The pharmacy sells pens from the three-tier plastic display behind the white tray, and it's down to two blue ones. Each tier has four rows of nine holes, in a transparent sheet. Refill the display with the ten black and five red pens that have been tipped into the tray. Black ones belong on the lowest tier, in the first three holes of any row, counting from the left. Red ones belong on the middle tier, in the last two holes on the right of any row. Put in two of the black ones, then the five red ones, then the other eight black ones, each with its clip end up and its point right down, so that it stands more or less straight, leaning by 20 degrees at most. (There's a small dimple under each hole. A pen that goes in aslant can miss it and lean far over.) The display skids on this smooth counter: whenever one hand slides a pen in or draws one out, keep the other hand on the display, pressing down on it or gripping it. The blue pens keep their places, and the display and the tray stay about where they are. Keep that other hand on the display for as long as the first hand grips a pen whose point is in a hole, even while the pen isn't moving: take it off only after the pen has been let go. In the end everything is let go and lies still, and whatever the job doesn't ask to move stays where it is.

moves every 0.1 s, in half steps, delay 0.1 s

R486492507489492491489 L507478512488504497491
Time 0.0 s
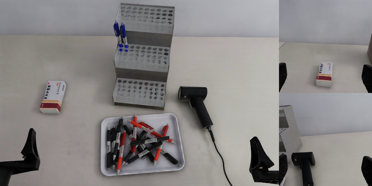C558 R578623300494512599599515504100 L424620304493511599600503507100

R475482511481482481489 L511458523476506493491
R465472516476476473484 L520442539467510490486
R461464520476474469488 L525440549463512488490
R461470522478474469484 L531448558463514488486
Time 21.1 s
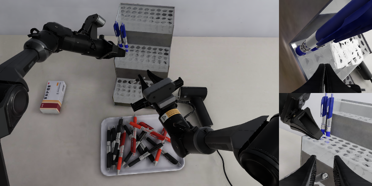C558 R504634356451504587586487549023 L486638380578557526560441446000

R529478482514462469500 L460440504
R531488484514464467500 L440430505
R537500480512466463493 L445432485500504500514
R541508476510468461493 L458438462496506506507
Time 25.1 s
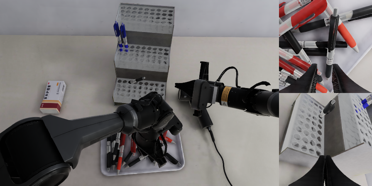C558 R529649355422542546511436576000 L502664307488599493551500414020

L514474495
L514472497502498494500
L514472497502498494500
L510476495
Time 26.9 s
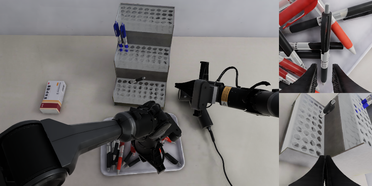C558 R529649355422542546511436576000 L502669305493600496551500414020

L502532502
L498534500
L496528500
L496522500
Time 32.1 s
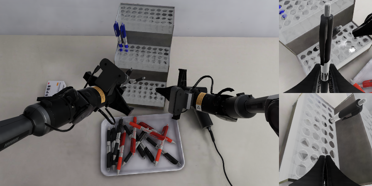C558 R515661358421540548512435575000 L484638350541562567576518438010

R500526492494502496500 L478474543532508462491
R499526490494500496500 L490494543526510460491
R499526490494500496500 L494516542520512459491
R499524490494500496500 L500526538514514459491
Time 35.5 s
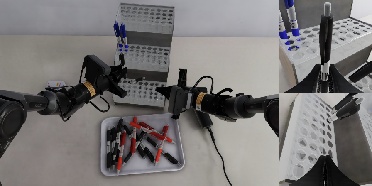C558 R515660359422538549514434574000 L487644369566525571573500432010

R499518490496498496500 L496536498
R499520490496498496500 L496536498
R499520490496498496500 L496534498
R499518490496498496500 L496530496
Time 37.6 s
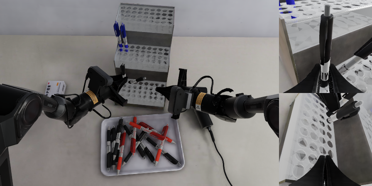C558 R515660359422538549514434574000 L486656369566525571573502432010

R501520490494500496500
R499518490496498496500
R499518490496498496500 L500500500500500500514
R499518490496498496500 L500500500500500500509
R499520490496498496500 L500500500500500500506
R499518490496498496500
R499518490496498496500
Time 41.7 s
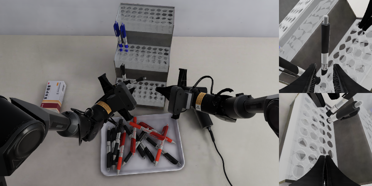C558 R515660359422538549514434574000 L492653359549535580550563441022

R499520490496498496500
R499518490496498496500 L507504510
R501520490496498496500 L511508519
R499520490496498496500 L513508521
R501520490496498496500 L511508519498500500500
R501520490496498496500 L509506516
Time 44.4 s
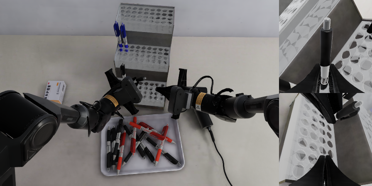C558 R515660359422538549514434574000 L496656366549536579551562440010

R501520490494500496500 L500500500500500500491
R501520490494500494500 L500500500500500500491
R501520490496498494500 L502494498498500498491
R499520490496498496500 L506486494498498496491
R499520490496498496500 L504482496495490486491
R499518490496498496500 L504480498491484478491
R499518490496498496500 L500478502488478469491
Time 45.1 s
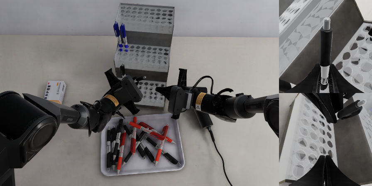C558 R515660359422538549514434574000 L496656365548536580555559441010

R499520490496498496500 L496480504486476465491
R499520490496498496500 L492480506486474461491
R499518490496498496500 L492480506488472461491
R501520490496498496500 L490480509488470461491
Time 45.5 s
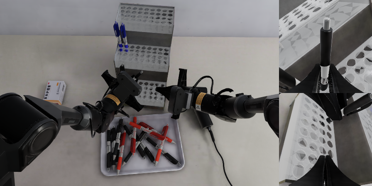C558 R515660359422538549514434574000 L495654366542535584572543446010

R501520490496498496500 L488482509488470461491
R499520490496498496500 L486484509486470459491
R501520490496500496500 L484484509486470459491
R501520490494500496500 L482486509486470461491
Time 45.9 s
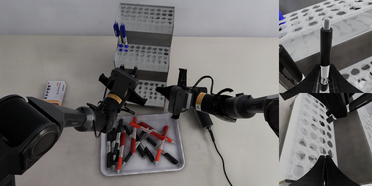C558 R515660359422538549514434574000 L493653368534534588589518458010

R501520490494498494500 L482486509486470461491
R499520488494498496500 L486486507493480474491
R499518490494500496500 L492484504497490486491
R499518490496498496500 L498484502502496494491
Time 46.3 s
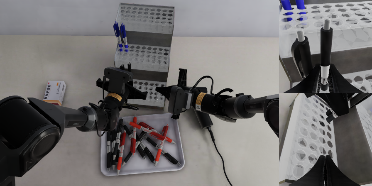C558 R515660359422538549514434574000 L491653369528535589595502469010

R499520490496498496500 L500486502
R499518490496498496500 L500486502
R499518490496498496500 L498486502
R499520490496498496500 L498488502
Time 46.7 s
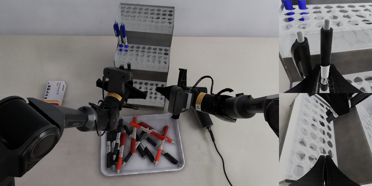C558 R515660359422538549514434574000 L491652369528535589595501470010

R501520490496498496500 L498490502
R499518490496498496500 L498494502
R501520490496498496500 L498496502
R501520490494498496500
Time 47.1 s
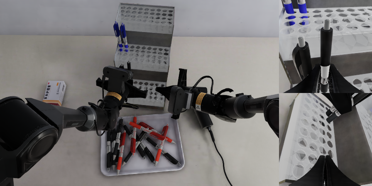C558 R515660359422538549514434574000 L491651369528534590595500470010

R499520490496498496500
R501520490496500496500
R499520490496498496500 L500504500
R501520490494498496500 L500510500
R501520488494498496500 L500512500
R501520490494500496500 L500520500
R501520490494500496500 L500528498
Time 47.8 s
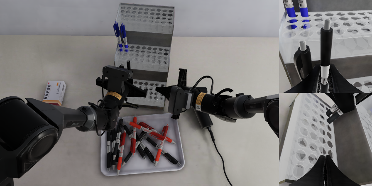C558 R515660359422538549514434574000 L491651369528533590596500471010

R499520490494498496500 L500526498
R499520490494498496500 L502520498
R499518490494500496500 L502516498
R499518490494500496500 L502514498
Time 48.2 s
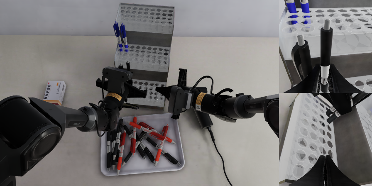C558 R515660359422538549514434574000 L490652369527533591596500471010

R499520490494498496500 L502516498
R499520490494498496500 L502516498
R501518490494500496500 L502512498
R501520490494498496500 L502506498
R499520490496498496500
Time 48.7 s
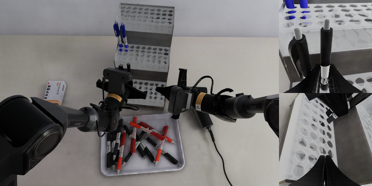C558 R515660359422538549514434574000 L491653369528534590596500471010

R499518490496500496500
R501518490496498496500
R499520490496498496500
R499520488496498496500
R501520490494498496500 L502500500500500500514
R501520490494498496500 L502500500500500500507
R501520490494500496500
R499518490496500496500
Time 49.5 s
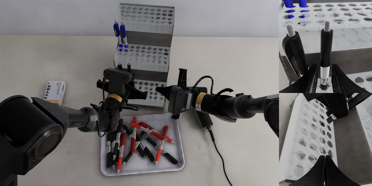C558 R515660359422538549514434574000 L491654369528534590596500470017

R499520490496498496500 L495498484
R499520488496498496500 L490496468
R499520488494498496500 L487494451498502500500
R499520490494498496500 L489488443
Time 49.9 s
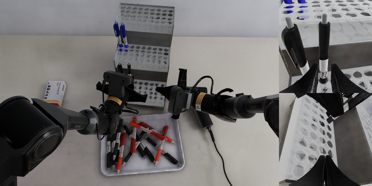C558 R515660359422538549514434574000 L490654365528535589595501469017

R500506496498500498500 L515486445496512504500
R500492500500500500500 L539488452492520508500
R500484500 L562492456487530513500
R500478498 L574500458483538519500
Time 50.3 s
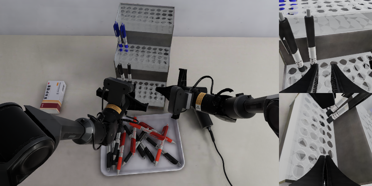C558 R515660359422538549514435574000 L494653358533537587593502463017

R500478498 L556498471489530517500
R508460498 L556494469491532519500
R516444499 L560492465491534521500
R542432496 L562490458491538523500
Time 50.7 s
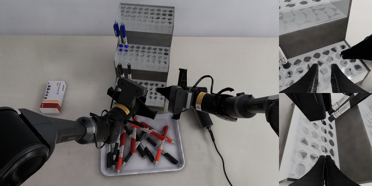C558 R516661358423542548513437576000 L504653352544547577585507447017

R562420499506498504500 L554490459491536523500
R568418502508500506500 L542490464493530520500
R572422496508498506500 L532494466495528520500
R573426488508496506500 L526498464495526522500
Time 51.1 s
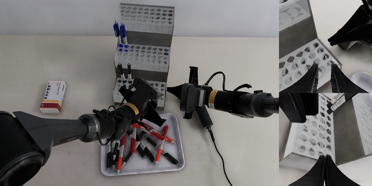C558 R525657356424546546511439578000 L512653346552555565572512432017

R577428482508496506500 L524500465495526522500
R555434487508496508500 L517498473497520516500
R526442493508496508500 L514504467495522520500
R504448498510496507500 L516508457493528526500
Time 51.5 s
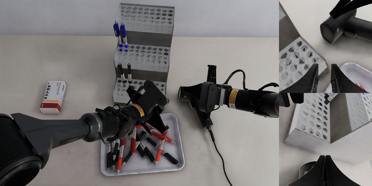C558 R538653354425547546511440579000 L516654341554563556560518422017

R498450500510496507500 L513512449492534535505
R496450502510496507500 L509512447492536539505
R494450502510496507500 L501512448494536538505
R494450502512496507500 L495510450494534538500
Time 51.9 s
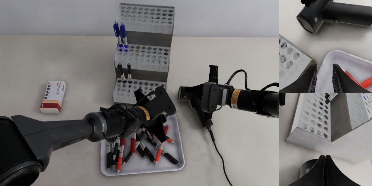C558 R537652353424547545510440579000 L518657333550575543540524412022

R496458504510498507500 L487508453496534540500
R500474504506498504500 L481504455496534540500
R502486506 L476502457496534542500
R502494506 L472498460498532542500
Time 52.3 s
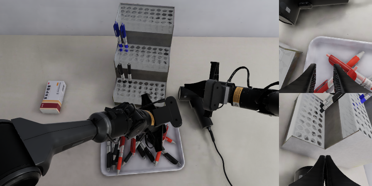C558 R537647353422543546511437577000 L517659326539586532518527405023

R502498504 L470498466498532542500
L468496474498530544500
L471498484498530544500
L473504489499528546500
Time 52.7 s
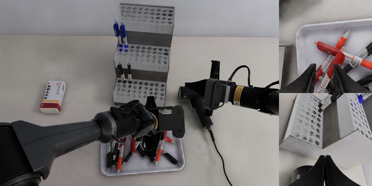C558 R537647354422542546511437577000 L514658322525593527495529404023

L472508496499526548500
L470508498499526550500
L468504502499522550500
L466500502501520548500
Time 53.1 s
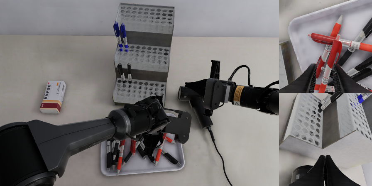C558 R537647354422542546511437577000 L512659322508596525477526406023

L470498502500514538500
L472494502500512534500
L472492502500512534500
L470490502500512536500
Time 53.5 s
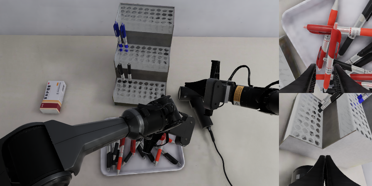C558 R537647354422542546511437577000 L509659324491596527463522410023

L474492501500508528500
L478494499497504518500
L484498497497502512500
L486498497498500508500
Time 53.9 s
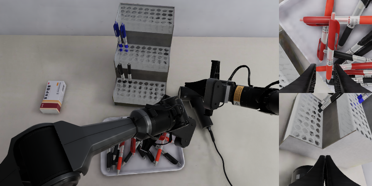C558 R537647354422542546511437577000 L508658324484595528458519411023

L486498497498500508500
L488498497498500506500
L490498497498500506500
L494500498
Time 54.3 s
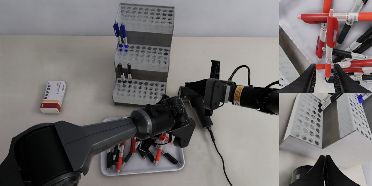C558 R537647354422542546511437577000 L507658324481594527458517411023

hold
hold
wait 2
L500518500498500502500
L500538502496498502500
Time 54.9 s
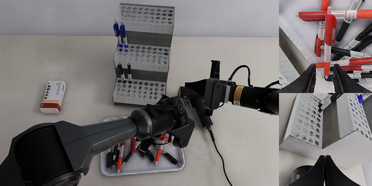C558 R537647354422542546511437577000 L506658324480594527458516411023

L498548504
L500550506496498500500
L500542506
L496536508
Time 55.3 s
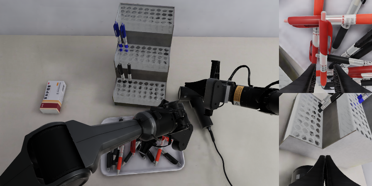C558 R537647354422542546511437577000 L506665323477594524456512411023

L494530508
L493526510
L494518508
L494512506
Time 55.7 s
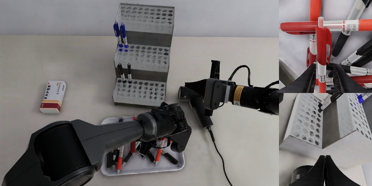C558 R537647354422542546511437577000 L505669324477594524456512411023

L496508506
L496506506
L496506506
L496506506
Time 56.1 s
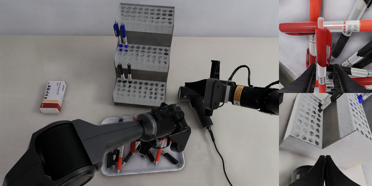C558 R537647354422542546511437577000 L505669324477594524456512411023

L496504504
L498502502
L498500500500500500477
L500500500500500500477
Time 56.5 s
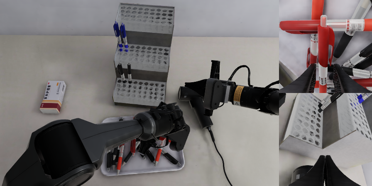C558 R537647354422542546511437577000 L505670325478595524458513410013

L500500500500500500488
L500500500500500500488
L500500500500500500488
L500486500
L500472500
L500452500
L500434500
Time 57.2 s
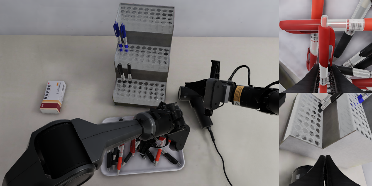C558 R537647354422542546511437577000 L505669325478594524458513410013

L502442500
L502462498
L502480496
L502486496
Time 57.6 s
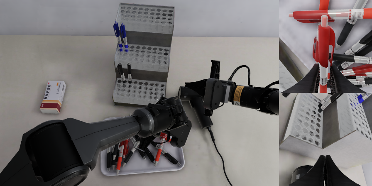C558 R537647354422542546511437577000 L505663325478594525458514411013

L502486496
L502486496
L502488498
L502492498
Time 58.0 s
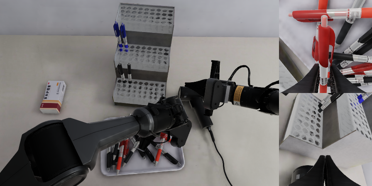C558 R537647354422542546511437577000 L505662325478594524457513410013

L500496500
L500498500
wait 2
R486494505502510502500 L500474502505494486490
R474490507504518502500 L500446504510488471490
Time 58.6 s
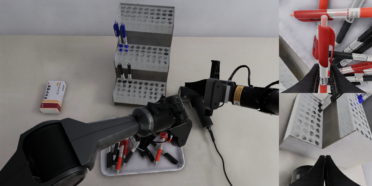C558 R537646354423542547512437577000 L505660325479595525458514410013

R451504511504512502500 L500434506514486463490
R430518510 L504438506514486463490
R428526510500498500500 L504452504512488467490
R426538510498494498500 L500452500510486467490
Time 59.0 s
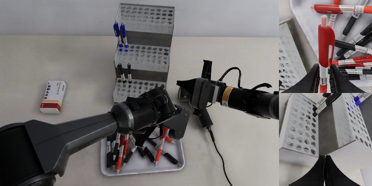C558 R527648356424541551516436575000 L504648325495595531468527409013

R426542510498492498500 L498448500510486465490
R436538506500494498500 L500454500510488469490
R454538503 L498448500512486465490
R470540502500498498500 L496440498512484459490
